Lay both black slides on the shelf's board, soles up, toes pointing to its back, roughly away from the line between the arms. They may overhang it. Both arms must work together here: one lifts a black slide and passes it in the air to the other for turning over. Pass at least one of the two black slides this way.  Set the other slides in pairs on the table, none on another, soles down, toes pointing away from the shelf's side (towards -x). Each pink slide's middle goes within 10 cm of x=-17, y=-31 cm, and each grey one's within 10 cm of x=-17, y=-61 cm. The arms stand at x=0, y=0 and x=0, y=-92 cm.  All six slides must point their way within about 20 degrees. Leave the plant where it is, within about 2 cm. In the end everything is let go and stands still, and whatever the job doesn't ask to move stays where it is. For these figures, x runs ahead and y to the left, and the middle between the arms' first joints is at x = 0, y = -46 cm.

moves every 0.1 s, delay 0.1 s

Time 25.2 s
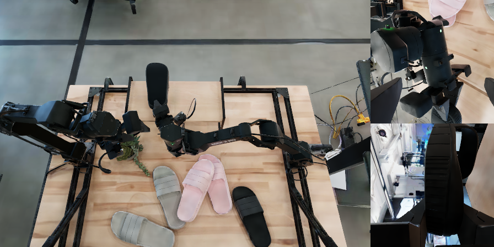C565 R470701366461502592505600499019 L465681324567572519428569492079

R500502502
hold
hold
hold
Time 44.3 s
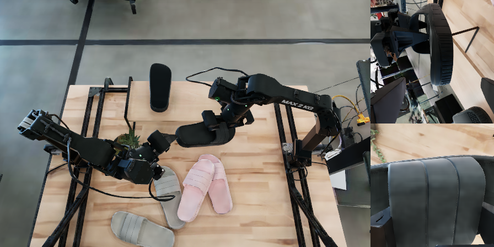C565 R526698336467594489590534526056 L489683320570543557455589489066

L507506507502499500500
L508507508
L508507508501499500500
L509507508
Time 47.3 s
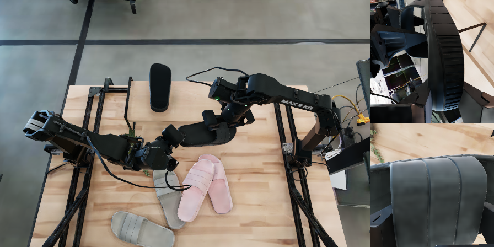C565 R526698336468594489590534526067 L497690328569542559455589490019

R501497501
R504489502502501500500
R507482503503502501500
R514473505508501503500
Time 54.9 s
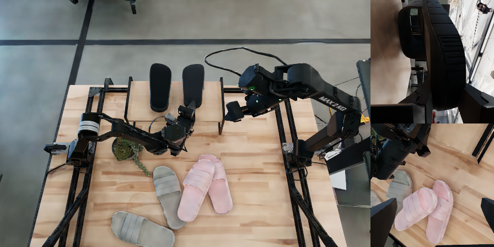C565 R538679338456590506582537542079 L508710371535499594498400499019

L500500500
L500500500500500500490
hold
hold
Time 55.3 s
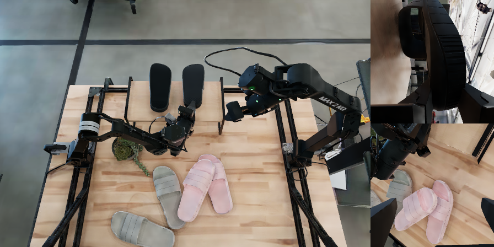C565 R538679338456590506582537542079 L508710371535498593498400499019

L500502500500500501528
L500503500500500501528
L500503501500500500523
L500502500500500500506
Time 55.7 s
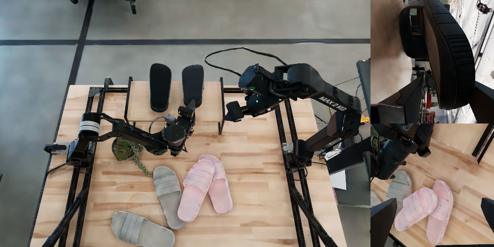C565 R538679338456590506582537542079 L508711371535499594498400499042

L498504495
L497505491
L494510482
L491512476
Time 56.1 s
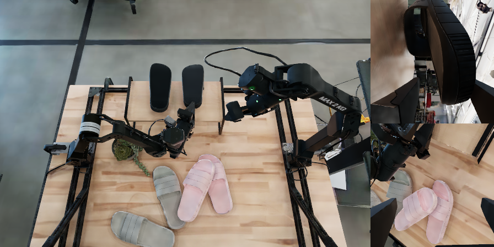C565 R538679338456590506582537542079 L507712368536498593498400499045

L490509472
L489503473
L494501484
L498488495495500501534
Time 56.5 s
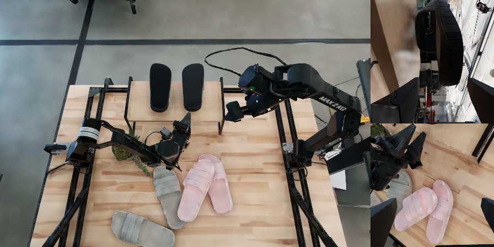C565 R538679338456590506582537542079 L503715358536498593498400499045

L499477501490500503534
L499471500488501504522
L499472500488500504505
L500483500493500503500
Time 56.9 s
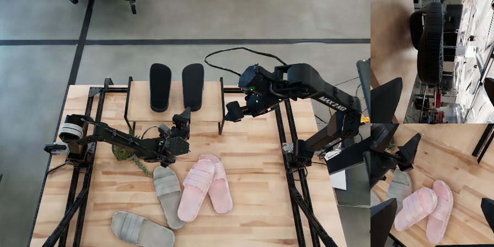C565 R538679338456590506582537542079 L503707357535512593503401511079

L499494500
hold
hold
hold
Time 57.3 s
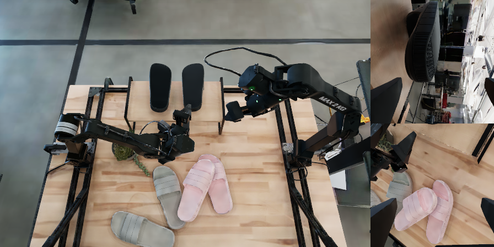C565 R538679338456590506582537542079 L503704357535516592505401515079

hold
L501501499
L501501500501502502500
L503501498501504506500
L503502497501505509500
L504502495502506512500
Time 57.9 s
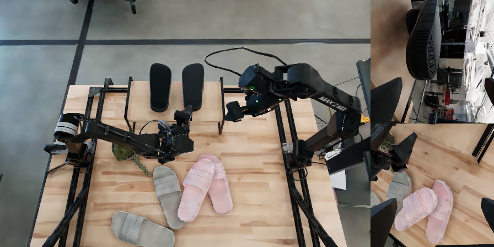C565 R538679338456590506582537542079 L503705357537517591511402514079

L505503494502508514500
L506503492503510517500
L506504492503512519500
L505505491504514520500
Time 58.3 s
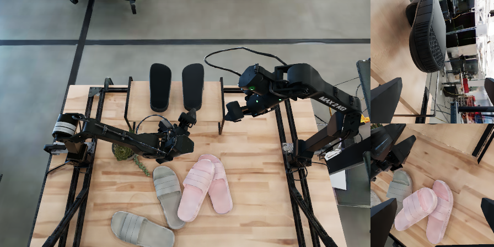C565 R538679338456590506582537542079 L505707354544523587533406509079

L505506489505515522500
L505507488506516524500
L504508487507518525500
L503508485507520525500
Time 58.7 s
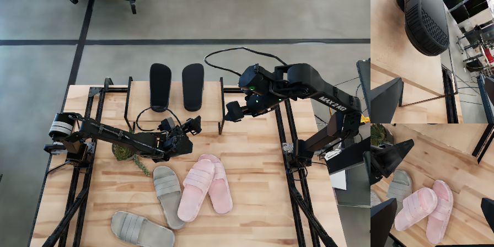C565 R538679338456590506582537542079 L506709350552533578561421493079

L502509484507521525500
L501509483508522525500
L500509481509523525500
L497509481509525525500
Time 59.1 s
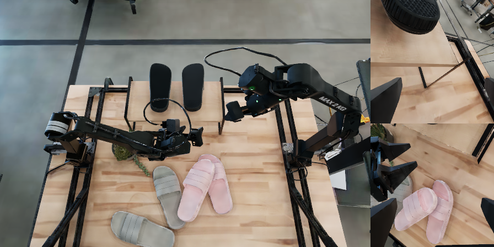C565 R538679338456590506582537542079 L506713343560546565578448465079

L496509480509526524500
L494509479509527523500
L492509479510528522500
L491509479509528521500
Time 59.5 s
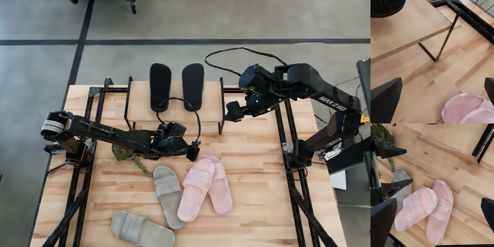C565 R538679338456590506582537542079 L504717335563560549571480433079

L490509479509528519500
L488507479508529518500
L488506478508529516500
L487506479507528515500
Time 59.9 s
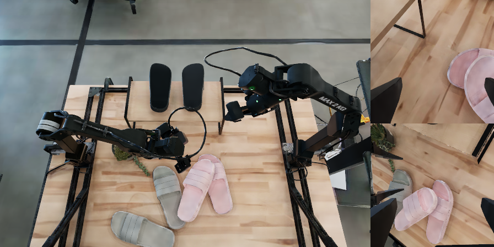C565 R538679338456590506582537542079 L500720327561573531541504409079

L486504480506528513500
L486503481505527511500
L486503481505526509500
L486501483504524508500
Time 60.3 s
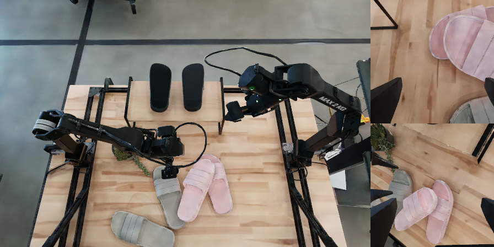C565 R538679338456590506582537542079 L494722319556582514502515401079

L486501484504523507500
L487501486503521506500
L488501487502518505500
L489500489501516504500
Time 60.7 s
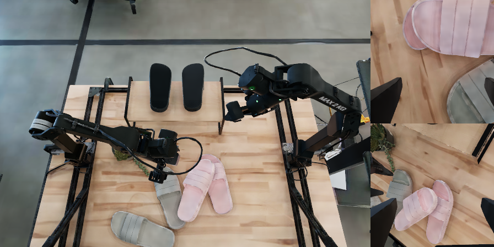C565 R538679338456590506582537542079 L489723313550587501471518406079

L491499491501513503500
L493499493501511502500
L496498495501508501500
L498499497500504501500
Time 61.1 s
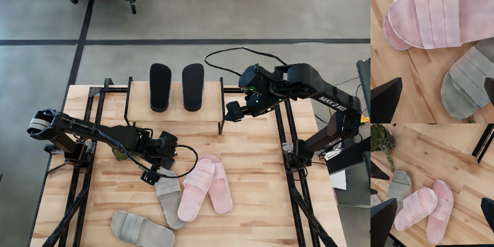C565 R538679338456590506582537542079 L485723310546589494454517413079

L499499498
hold
hold
hold
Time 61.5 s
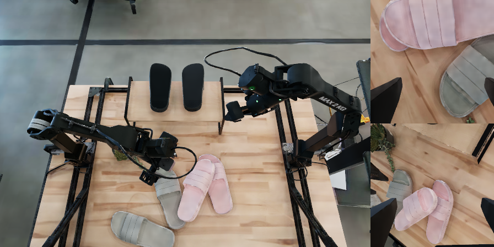C565 R538679338456590506582537542079 L485722309545589492452517414079

hold
L500501499500502500500
L497506494500506502500
L494512487499512504500
L490517481499519505500
L486521476498524506500
L482523472497528506500
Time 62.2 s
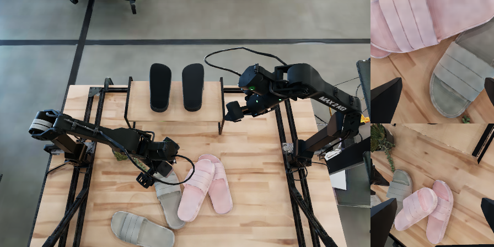C565 R538679338456590506582537542079 L482727303538591483436513425079

L479524470495531506500
L475523467493533506500
L473521467491533504500
L472519468490533503500
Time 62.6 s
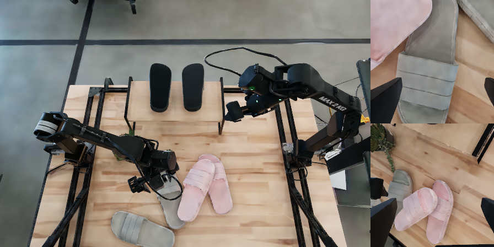C565 R538679338456590506582537542079 L474736291519591462409501458079

L471516470488532502500
L471513472487530500500
L472510475486527499500
L475508478487523499500
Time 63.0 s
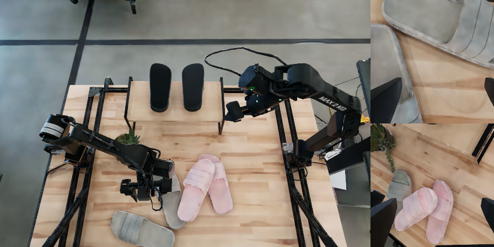C565 R538679338456590506582537542079 L462742279497583444400496499079

L479505482488519499500
L482503485489515499500
L487501490491511499500
L492501494495506499500
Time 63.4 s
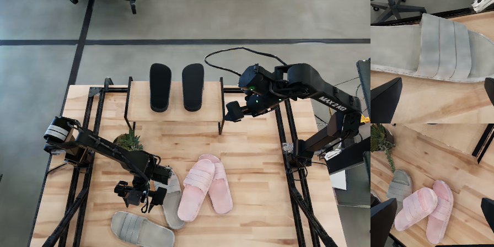C565 R538679338456590506582537542079 L454744271482572433403499524079

L496500497498503499500
hold
hold
hold
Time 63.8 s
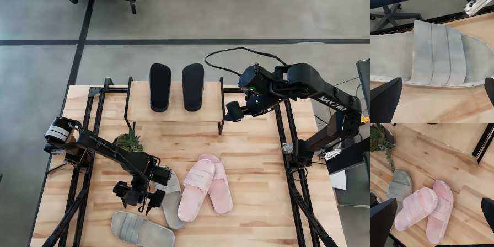C565 R538679338456590506582537542079 L452744270480571432404500528079

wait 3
L500501499501499500500
L499502497502499499500
L498505494505498498500
L498507492506497498500
L498508491505498499500
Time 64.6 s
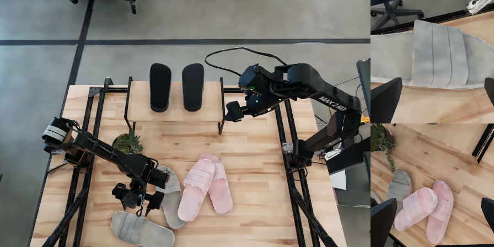C565 R538679338456590506582537542079 L452745268483574435404501527079

L498510492503499500500
L498510491
L497511491
L497511492
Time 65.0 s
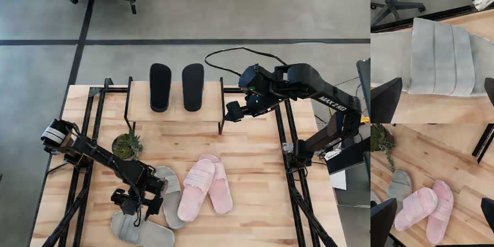C565 R538679338456590506582537542079 L451749265484576437403501525079

L498512492
L498511492
L498510492
L498509493
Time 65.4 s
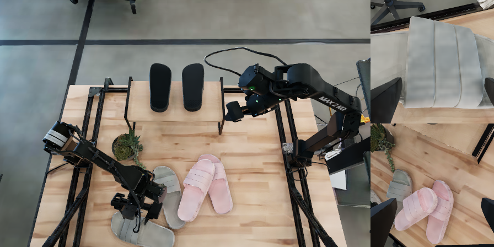C565 R538679338456590506582537542079 L451753262484576437403501525079

L499508494
L498506497
L499503498
L499502499500500500460
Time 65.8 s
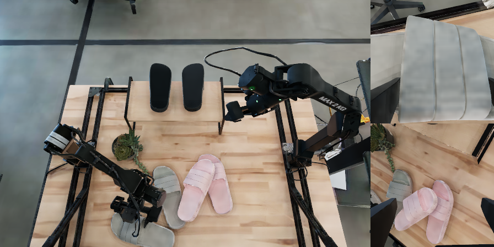C565 R538679338456590506582537542079 L450755260484576437403501526079

L499502499500500500460
L499501500500500500468
L499500500500500501470
L499497500500500500470
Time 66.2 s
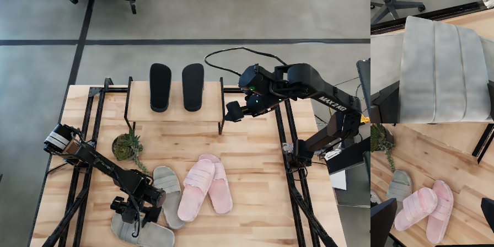C565 R538679338456590506582537542079 L450755259484576437403501525065

L500494500500500500470
L500483500
L500472500
L500464500
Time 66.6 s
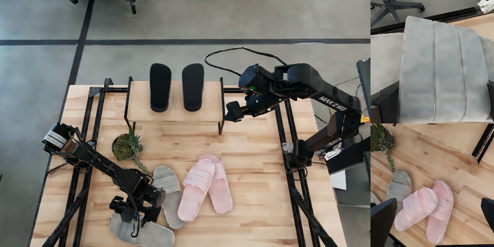C565 R538679338456590506582537542079 L450751259484576437403501525065

L499461500
L499471500
L500482500
L500492500
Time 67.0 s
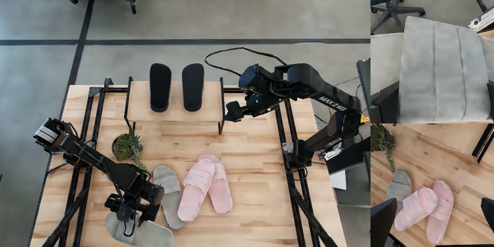C565 R538679338456590506582537542079 L450738259484576437403501525065

L500497500
hold
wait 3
L506499499501498499490
L523496497501494496490
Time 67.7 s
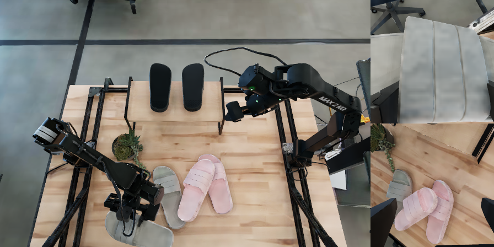C565 R538679338456590506582537542079 L450737259484576437403501525065

L547489494501487492490
L567482492501481490490
L583474493499475488490
L593467495497471486490
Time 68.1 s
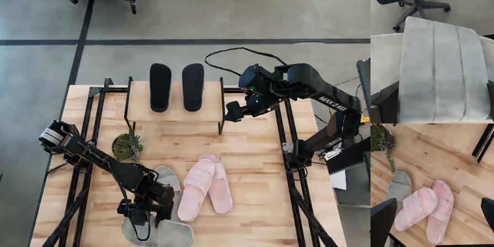C565 R538679338456590506582537542079 L470732257505578437401511506065

L597459499494469485490
L595453504490468485490
L587450507487469486490
L576449511486471487490
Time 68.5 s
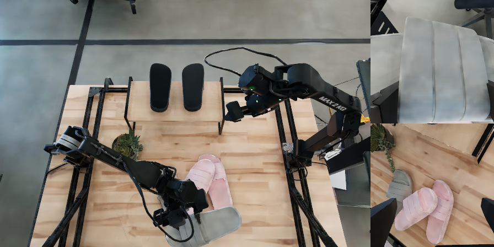C565 R538679338456590506582537542079 L508717257546567442412529463065

L561454512487476488490
L544464512489482491490
L526478508493490494490
L511491503497496497490
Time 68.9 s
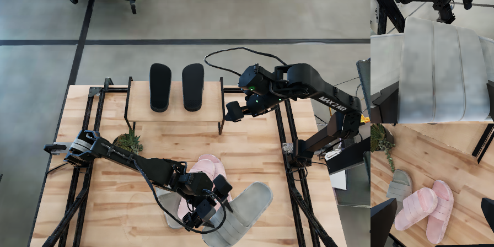C565 R538679338456590506582537542079 L531701262572550451432532434065

L503499500
hold
hold
hold
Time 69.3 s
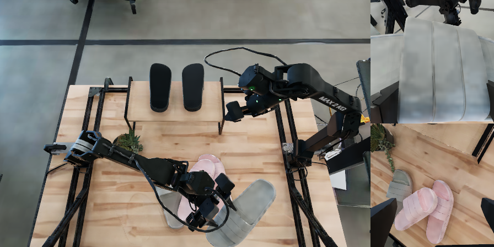C565 R538679338456590506582537542079 L533700262573548451434532432065

hold
L504504501499498502490
L514515503497492504490
L527532505493483508490
L537547508491475510490
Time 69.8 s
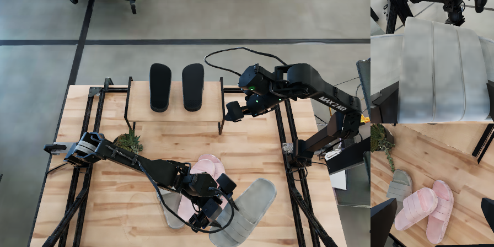C565 R538679338456590506582537542079 L536704263575549456438528426065

L539556511489471510490
L537561514488469508490
L532563514488469507490
L525557515489472505490
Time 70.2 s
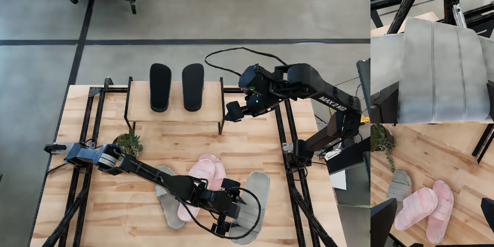C565 R538679338456590506582537542079 L551728268581555481471510405065

L517543512492478502490
L509527508495486501490
L503511503498494500490
hold
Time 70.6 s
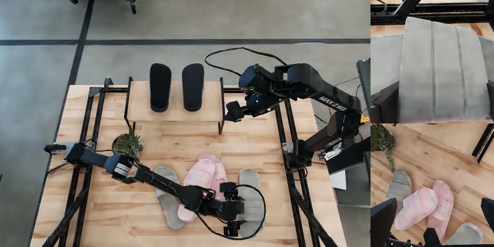C565 R538679338456590506582537542079 L556744273582557498498500400065

hold
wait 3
L500502501
L500503500
L501508501500501501490
